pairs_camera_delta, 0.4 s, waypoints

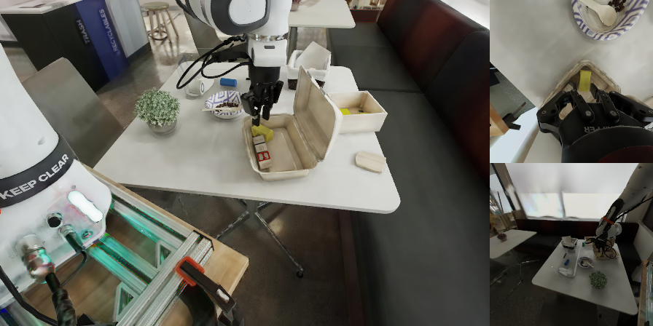R 43 -121 648, -2 73 68, 69 -48 54, 38. Camera 442, -2 -71 -70

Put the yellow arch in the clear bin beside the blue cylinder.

position x=+9 y=+1 z=+8 rotation rx=+0.5 ry=+0.8 rz=-0.5 grip=-1
